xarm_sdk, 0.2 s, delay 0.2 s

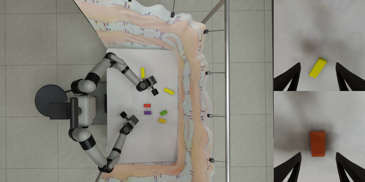R 314 -121 48, 1 0 -100, 71 70 1, 58. L 449 195 107, 0 0 -100, -86 -50 0, 59. Camera 373 119 1991, -1 1 -100, 100 0 -1
right.set_servo_cartesian([313.7, -120.8, 48.2, 179.7, 0.3, 134.6])
right.set_gripper_position(552)
left.set_servo_cartesian([449.5, 194.6, 106.8, 179.7, 0.0, -59.7])
left.set_gripper_position(560)

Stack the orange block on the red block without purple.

right.set_servo_cartesian([311.8, -120.8, 24.3, 179.6, 0.3, 135.0])
right.set_gripper_position(547)
left.set_servo_cartesian([449.6, 194.6, 106.9, 179.7, 0.0, -59.7])
left.set_gripper_position(559)
